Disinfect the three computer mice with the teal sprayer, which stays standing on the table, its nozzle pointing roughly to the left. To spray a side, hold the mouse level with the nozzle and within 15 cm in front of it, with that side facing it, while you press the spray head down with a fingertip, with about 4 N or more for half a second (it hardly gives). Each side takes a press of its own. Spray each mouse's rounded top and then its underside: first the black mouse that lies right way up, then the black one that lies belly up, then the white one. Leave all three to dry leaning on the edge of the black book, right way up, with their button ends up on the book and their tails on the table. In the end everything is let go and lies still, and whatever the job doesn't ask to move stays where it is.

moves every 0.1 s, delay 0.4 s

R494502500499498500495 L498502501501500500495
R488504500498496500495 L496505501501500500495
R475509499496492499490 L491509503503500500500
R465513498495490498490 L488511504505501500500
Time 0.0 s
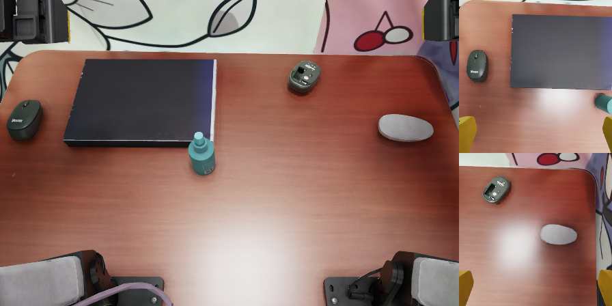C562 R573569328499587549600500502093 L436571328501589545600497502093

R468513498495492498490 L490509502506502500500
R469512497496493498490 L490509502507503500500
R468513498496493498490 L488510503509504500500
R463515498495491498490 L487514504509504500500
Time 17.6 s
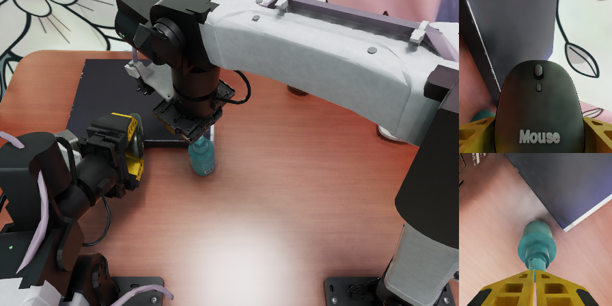C562 R486615320488599509563500577000 L461618319534543584500411545058

R508522493495500494500 L500495502
R508522493495500494500 L500498501
R508522493495500494500
R508522493495500494500
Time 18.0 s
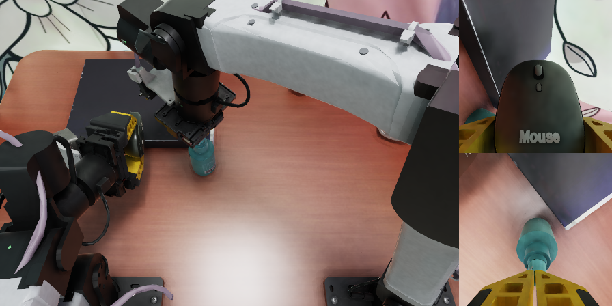C562 R486616320489599509563500577000 L462616320535541584500410544058

R508522493495500494500
R508522493496500494500
R508522493496500494500
R508519494496500495500
R506516495497500496500
R505514496497500497500
R505513496497500497500
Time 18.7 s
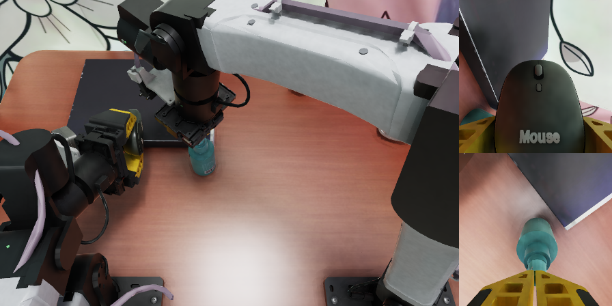C562 R486616320489599509563500577000 L462616320535541585500410543058

R505513496497500497500
R505513496498500497500
R505514496498500497500
R505513496498500497500
R505514496497500497500
R505514495497500497500
R505513495497500497500
R505514496497500497500
R505513496498500497500
R505514496498500497500
R505514496498500497500
R505514496497500497500
R505514495497500497500
R503505497499500499500 L499500501500500501500
R501496500501500501500 L498500502500501502500
R501488500 L496501503500503506500
R501480500 L494502505500504509500
R499474501 L493502505501507513500
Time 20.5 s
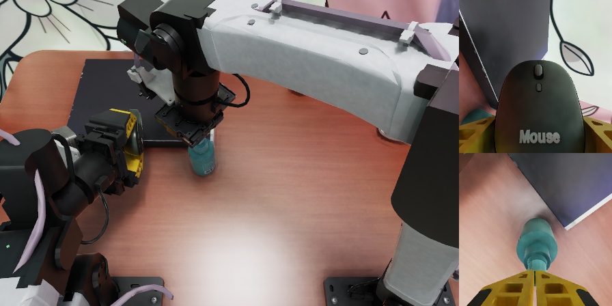C562 R486616320489599509563500577000 L462616320535541584501410543057

R495472504503500503500 L492502505501510515500
R497475504502501503500 L490502503503512519500
R500478505502502503500 L489503501503514522500
R509486514501509502500 L489505498504516524500
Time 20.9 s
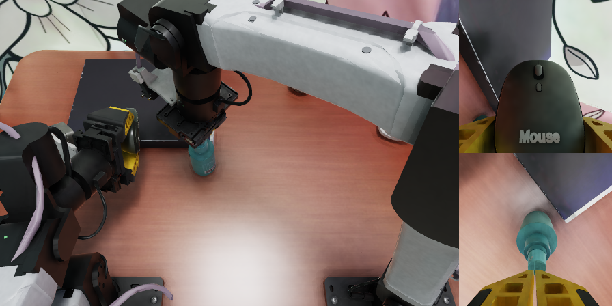C562 R488612319490599508563500577000 L458617322532546583510411545057

R518493523500516502500 L488506498504517526500
R526497532500523501540 L488506498504517526500
R529500534499526501540 L488505499504517525500
R519500524500520501540 L493504499503514518500
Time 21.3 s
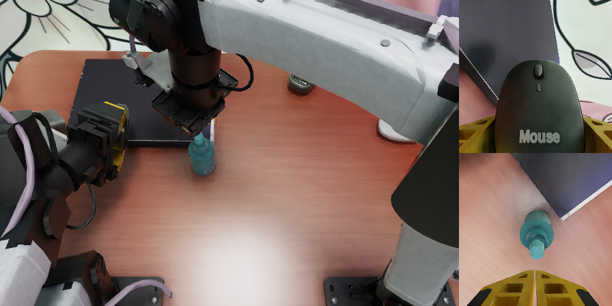C562 R489607321490599508566500575000 L452618323529551581533416542057

R519500524500520501540 L493504499503514518500
R522501527500522501539 L492505498502514519500
R519500524500518501519 L494503498502512515500
R522502525500520501505 L492503498502512516500
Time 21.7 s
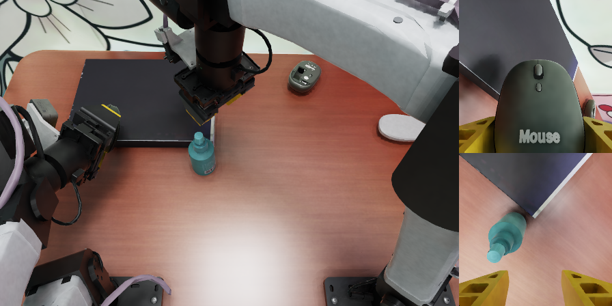C562 R498609330493599508581501559058 L447620324526557578557426535057

R523503527501522500500 L490504498502513518500
R518502523501519500500 L492503498501511514500
R521504526502520500500 L492503498502512516500
R524505528502522500500 L490504498502513517500
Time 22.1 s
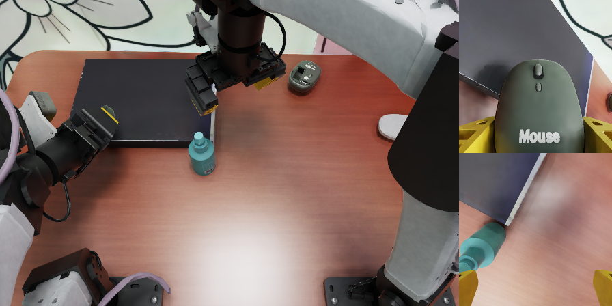C562 R504611336495600507589502545087 L444621324524560577570435529057

R521503525503519500500 L492504498501511514500
R524504528502521499500 L491505498501512515500
R525505530503522499500 L489505498501513517500
R521504526503519499500 L491505498501511514500
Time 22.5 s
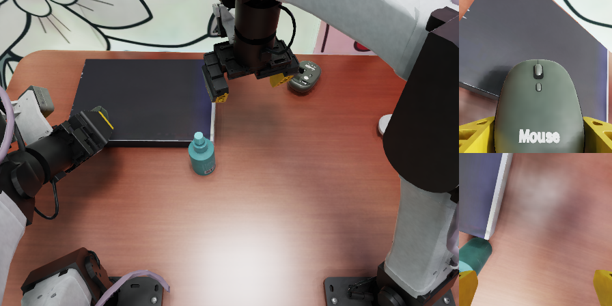C562 R511614342497600506596502527087 L439621324520563575583448521057

R525505526503521499500 L491504498501512516500
R526505530503522499500 L488504498501513518500
R522503526503519500500 L490503498501511515500
R526504527503521499500 L488503497500511516500
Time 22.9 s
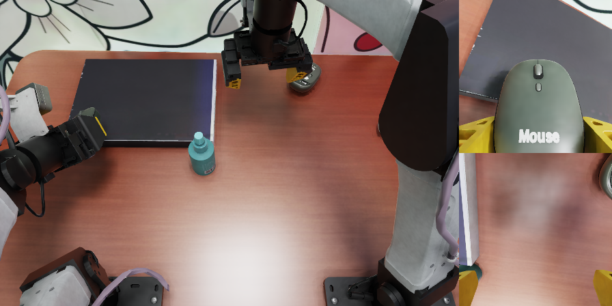C562 R518618349499600505600500507087 L435622325517565574592463512057

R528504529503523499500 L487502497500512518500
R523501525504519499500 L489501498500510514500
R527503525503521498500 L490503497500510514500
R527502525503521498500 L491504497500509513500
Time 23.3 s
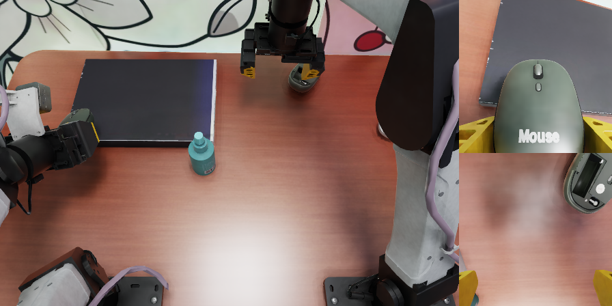C562 R526621357501600504599500486087 L430623325513567573598481501057

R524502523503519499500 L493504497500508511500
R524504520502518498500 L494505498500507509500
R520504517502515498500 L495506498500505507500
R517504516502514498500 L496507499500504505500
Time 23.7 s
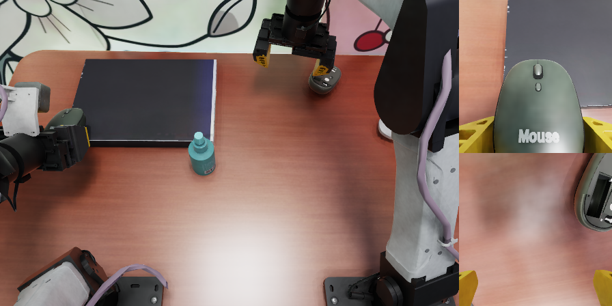C562 R532623364502600505595500470087 L426623325509568573600494493057

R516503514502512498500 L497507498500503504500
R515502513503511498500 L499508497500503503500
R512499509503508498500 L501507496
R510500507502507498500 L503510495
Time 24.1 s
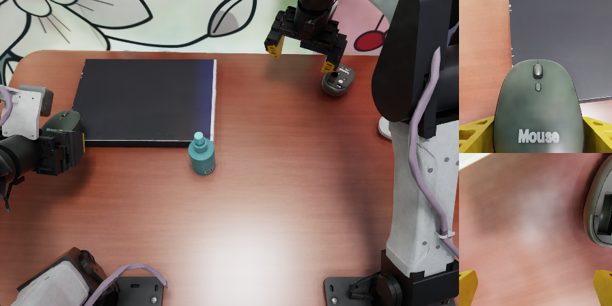C562 R538626369503600504590499456087 L424624325507569572599504487057

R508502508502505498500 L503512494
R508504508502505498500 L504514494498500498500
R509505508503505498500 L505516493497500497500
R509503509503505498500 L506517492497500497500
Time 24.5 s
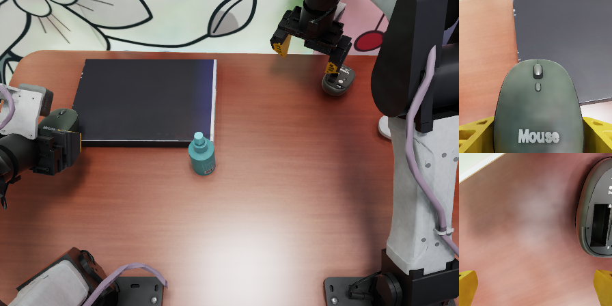C562 R541628370504600503586499450087 L422623326505567574598509484057

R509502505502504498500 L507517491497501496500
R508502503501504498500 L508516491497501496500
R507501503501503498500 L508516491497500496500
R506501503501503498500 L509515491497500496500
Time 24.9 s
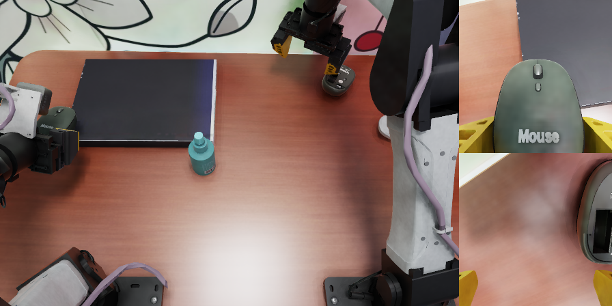C562 R541630372503600504585499448087 L421623327504567574598511485057

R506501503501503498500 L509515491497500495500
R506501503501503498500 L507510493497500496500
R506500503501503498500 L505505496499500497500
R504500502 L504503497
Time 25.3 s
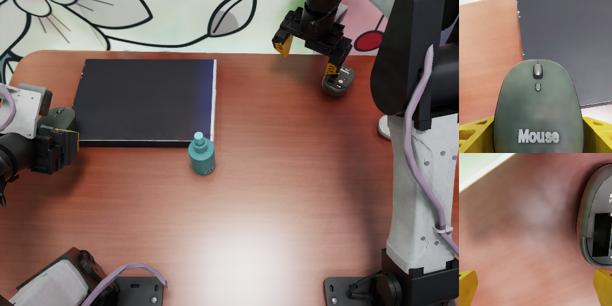C562 R542630372504600504585499447087 L422625326505568573598510484057

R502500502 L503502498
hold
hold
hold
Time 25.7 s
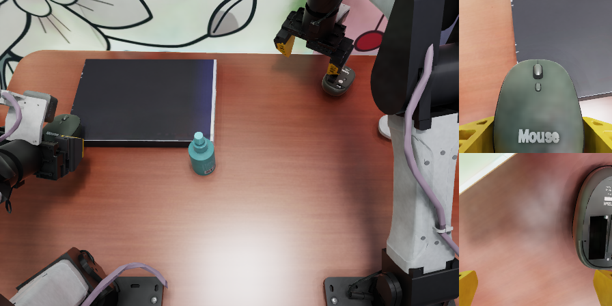C562 R543630372505600504584498445087 L423627324506569572598508484057

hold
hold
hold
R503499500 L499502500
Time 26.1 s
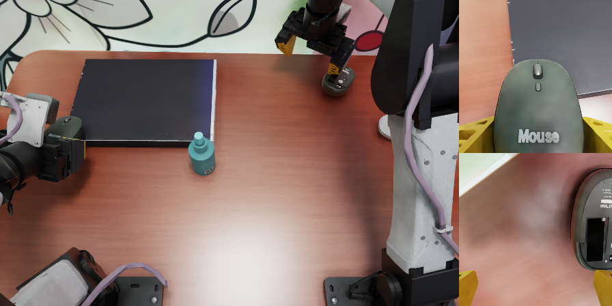C562 R543630372506600504583498445087 L423628324507569572598507484057

R507499500 L499505500
R518499498 L498513499500500500508
R527499496500500500500 L497519499
R535500492 L497525498
R539497489499499500500 L498527497
R534497491 L499524498
R527498494502497501500 L501521497
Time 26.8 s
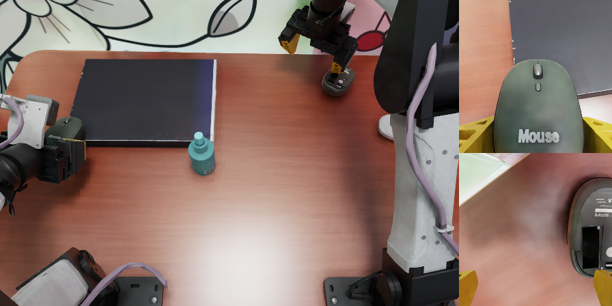C562 R548631374506600505582498443087 L422630324506568573599507485058

R513496495502496501500 L502519495496502501500
R505500494501496501500 L502517494495501501500
R500503496501496501500 L502516494495501501500
R500505496501497501500 L502515494496501501500
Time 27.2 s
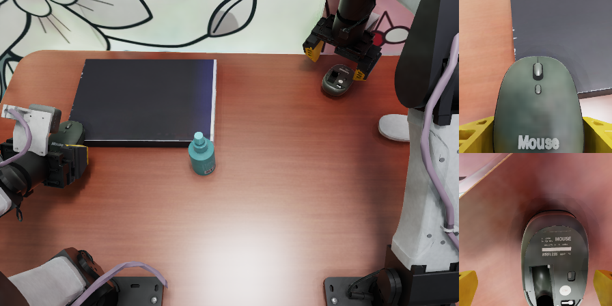C562 R561636373506600504580497440087 L421635325507566575599506485058

R501505495500497501500 L502515494496501502500
R501506494499497501495 L502514494496501502500
R500507494499497501495 L502513494495501502500
R500508493499498501490 L501513494495501501500
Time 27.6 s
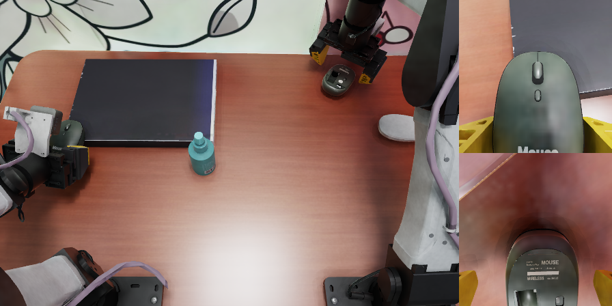C562 R562639374506600506581498441087 L421636325507566575599506485058

R500510492498498501493 L501513494495501501500
R500508492497498501500 L501512494496501501500
R500507492497498501500 L501509495497500501500
R499508493497498501500 L501508495497499500500
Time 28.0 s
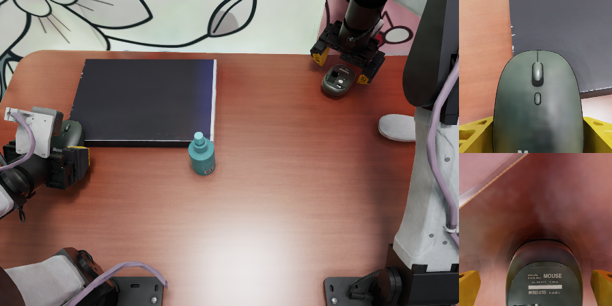C562 R563641374506600507581499441078 L421637325508566575599506484058

R499508492497498501495 L501506496497498499530
R499508492497497501495 L500505497498498499530
R499507492497498501490 L498496502501499500516
R499507491497498501490 L496490507504500501500
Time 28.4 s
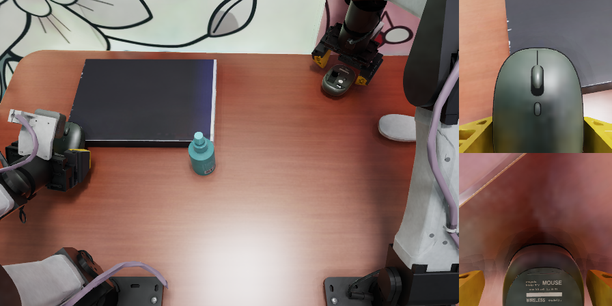C562 R563642374506600507581499441077 L421638324507567574598508483058

R498508491497498501490 L497489508504500501500
R498506493497498501490 L497490507504501501500
R498501496499498501490 L497490507504500501500
R498500498499499501490 L497490507504501501500
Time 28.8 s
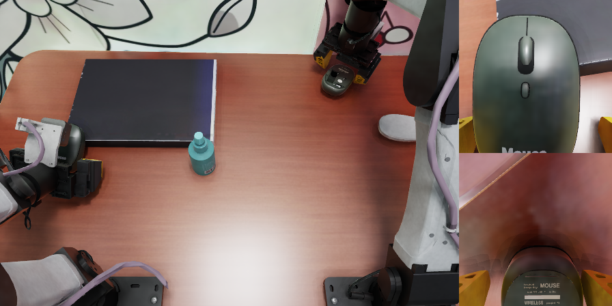C562 R563643374506600507581499441062 L422642322507571570599505484088

R498500498499499501495 L498491506503501501500
R499500498499500501495 L498493505
R499500498500500501495 L499496503
R499500499500500501505
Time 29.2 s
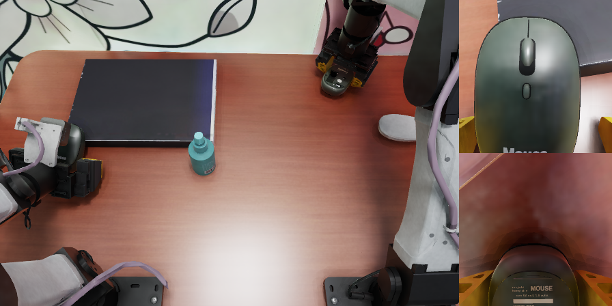C562 R563644373506600506582498443057 L422641322507570571599506485088

hold
hold
hold
hold
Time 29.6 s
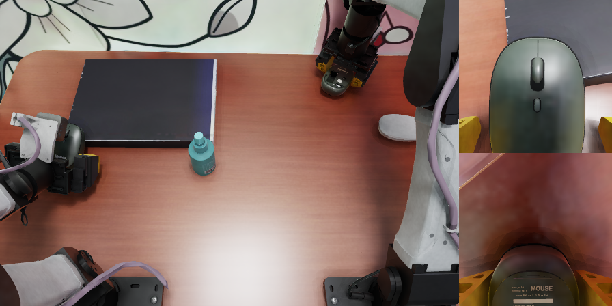C562 R563644373506600506582498443057 L421639323507569572598507484088

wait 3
R500496499 L500494499
R500492499 L500488498
R498479500 L499466498
R497467501501500501500 L498449499
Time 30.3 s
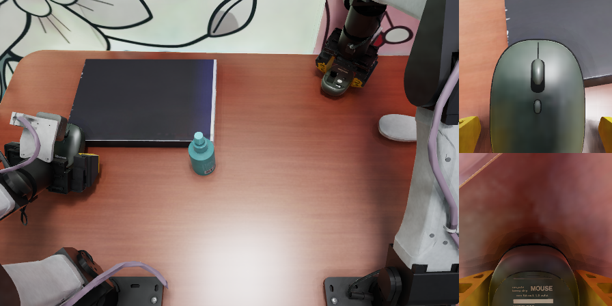C562 R563644373505600506582499443057 L421639324507569572598507484088

R485462508508501506500 L502444505503499498500
R473458516516503512500 L507450511503498492500
R475461515516503511500 L509470509501497490500
R466465508515504515500 L516483512499496485506
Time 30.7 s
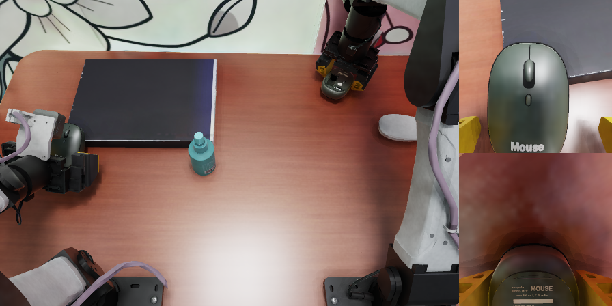C562 R563643368504600497582495443057 L423632321510571569599502484088

R457473505515504518500 L522490514497495480506
R463477502511503515500 L519494511497496483500
R459474501511503517500 L520497511496495480500
R456472504514504519500 L523497513495495477500
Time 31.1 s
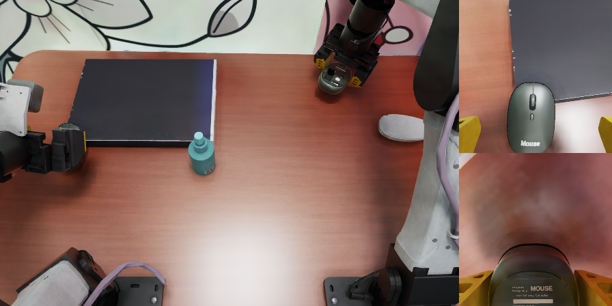C562 R556637370492599510580513441057 L426618325514569571599494486092

R464473503512504516500 L519498511496496481500
R460471501511504518500 L520497511495495480500
R457470502513504520500 L522496512495495478500
R464472502510503517500 L518496511496496482500
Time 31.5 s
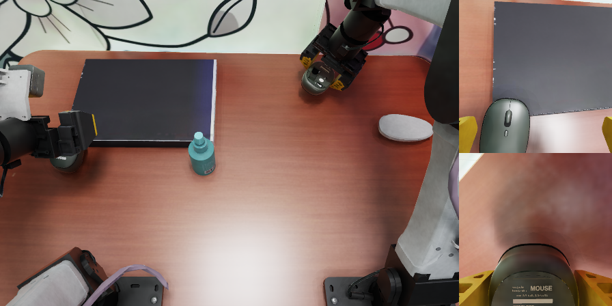C562 R545636368476595519575531441057 L432616329524567570596475490093

R461470499509503519500 L519496512495495480500
R458468501511503521500 L522494514495495478500
R464471500509502517500 L518495512496497482500
R460469498508502519500 L520496511495497480500
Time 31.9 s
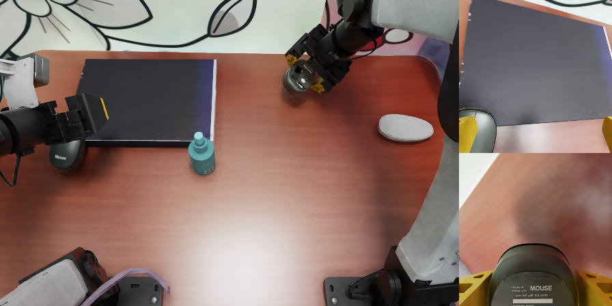C562 R535633367462588529567548443057 L438615332534565568590457496093

R457468500510503521500 L523496513494497478500
R465470499508502517500 L520497511495497482500
R462470495507501519500 L522498511494497480500
R460468497509502522500 L524498513493497478500
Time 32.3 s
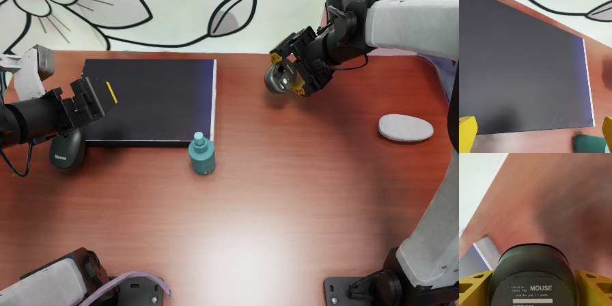C562 R525630366448576538556564447057 L443613335543560567581441500093

R466471497506501518500 L521501509493498481500
R464471493504501519500 L522501508491498479500
R460467496508501522500 L525499510491498477500
R467470496506501518500 L521502507492499481500
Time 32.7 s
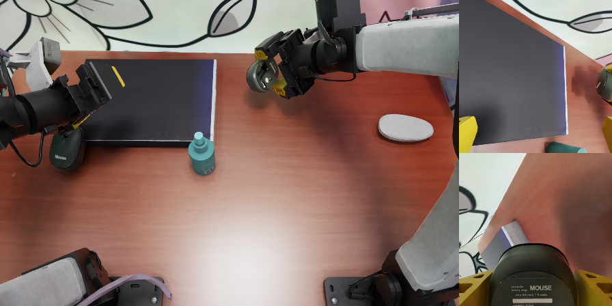C562 R514626365436562546542578454057 L450612340552553567569427504093

R465472493504501519500 L522503505489499479500
R465470495506501520500 L523502506489499478500
R469474497505501517500 L521505504490499481500
R472484495501501515500 L521506502488499481500
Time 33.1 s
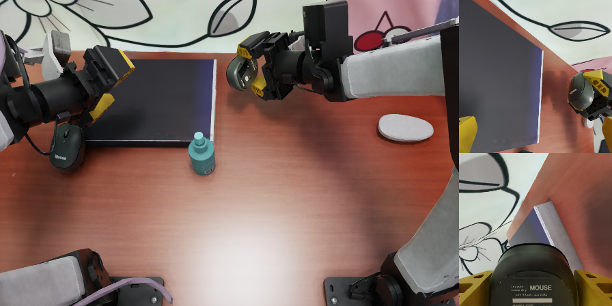C562 R504622363427546550527588460057 L456609344560545566554416507093

R475489498500502514500 L520508500487499481500
R475491498500502513500 L520511499486500481500
R481493500499502510500 L515514496487500485500
R486493502500503509500 L515514496487500486500
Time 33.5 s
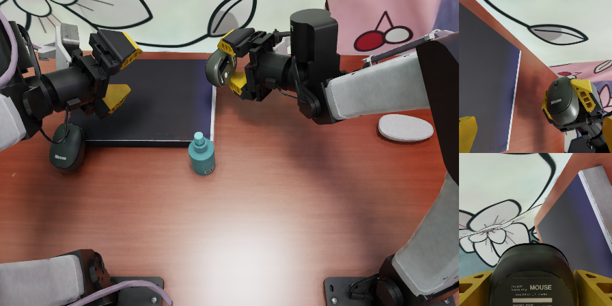C562 R495614360420527553511594469057 L461605348567536565539409509093

R488492504501503508500 L514513497489501487500
R488493504501503507500 L514512497489501487500
R488493504501503506500 L513514496488501488500
R488492504501503506500 L513514496489501489500
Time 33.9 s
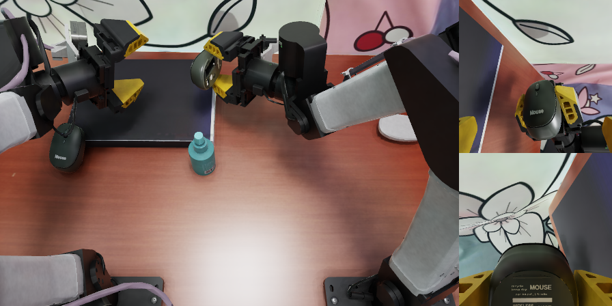C562 R490613358417518553502596471057 L465604350572529563526405514093

R489492504501503506500 L512514497490501490500
R489492504501503506500 L512514497489500490500
R492494504501503505500 L509515495490500492500
R494495505501502504500 L507516494491500494500
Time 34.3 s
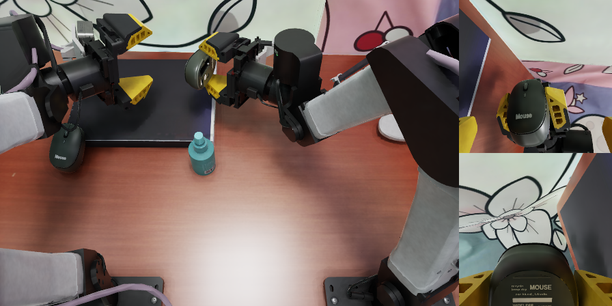C562 R487612358416513553497596472057 L468603351575525562518403517093

R495495505500502503500 L505517494492500497500
R495494505501502502500 L504517494494500498500
R495493505501502502500 L504517494495500499500
R495493505501502502500 L504517494495500499500
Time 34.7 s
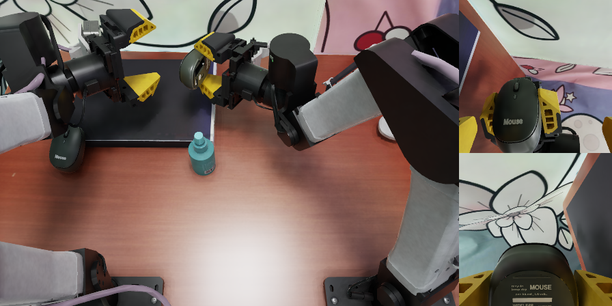C562 R486612358416510554493596472057 L470602352576521561510403521093

R496493505 L503513496496500499500
R497492505 L501507498
R498492505 L500503500
R498492505
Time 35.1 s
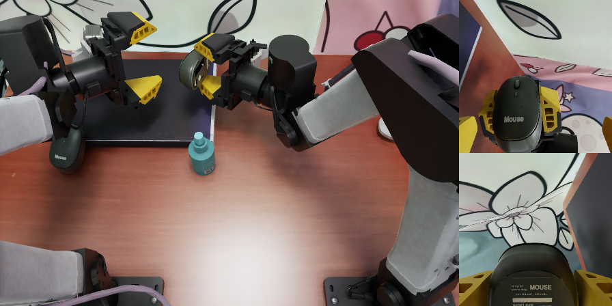C562 R485612358417510554493596471057 L471605350577523560509404525093

R498493503
R498496502
R499498500
hold
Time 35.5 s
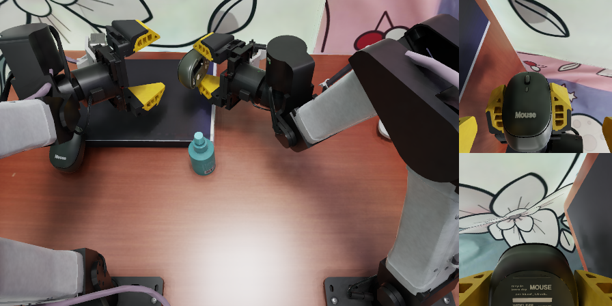C562 R485611359417509555491596472057 L471606350577523559508404526093

hold
hold
L503501500
L506502500
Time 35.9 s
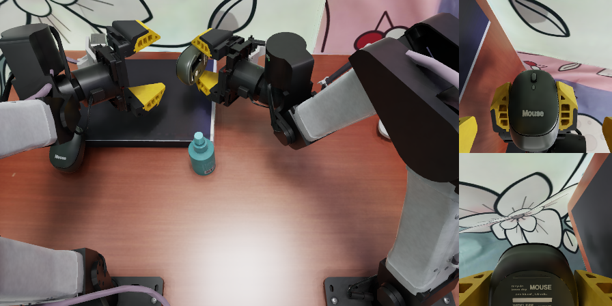C562 R485610359417508555491596473057 L471606350577523560509404526093

L515505500
L519507501
L516507501497499500500
L512506503497498500495
L510504504498498500495
L511504504499498500490
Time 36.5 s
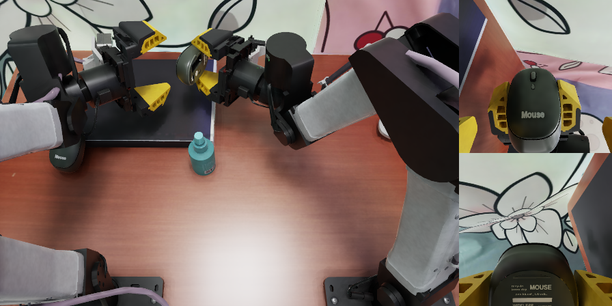C562 R485610359417508555491596473057 L476607350578522559510403524093

L509504503498498499490
L507503503498498499491
L506502502498498500495
L506502502
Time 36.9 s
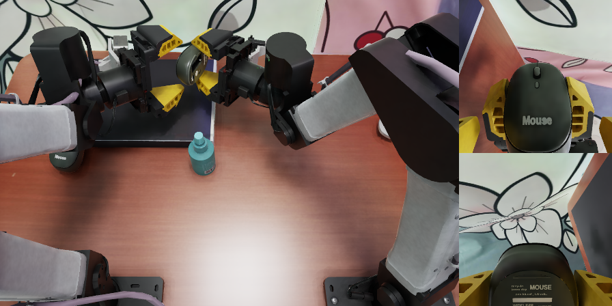C562 R485610359417508555491596473057 L481608350578523558510404525085

L506501502
L504501502
L502501502
L500500502500499500495
